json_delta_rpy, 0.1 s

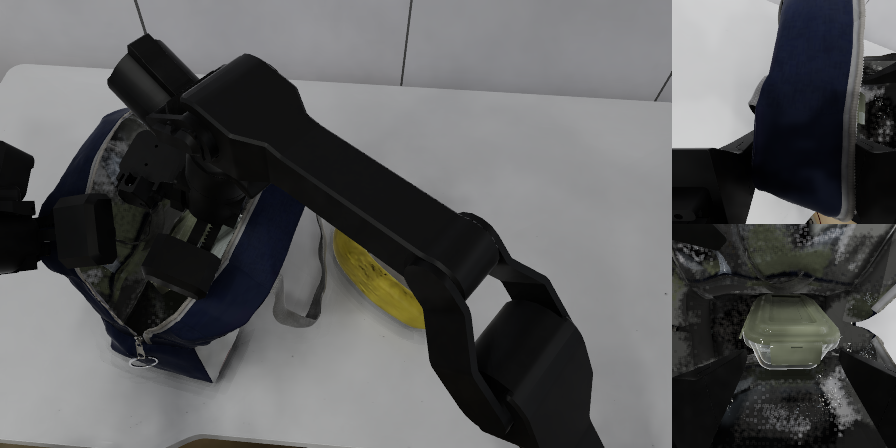R 328 104 150, 25 27 -93, 94 -28 18, 86. L 296 227 162, 58 -33 -75, -7 -93 36, 47. Camera -32 -49 673, 57 3 -82, 6 -100 0

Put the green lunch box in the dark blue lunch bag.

{"right": {"position": {"x": -0.3, "y": -0.2, "z": 0.1}, "grip": 0.99}, "left": {"grip": 0.46}}
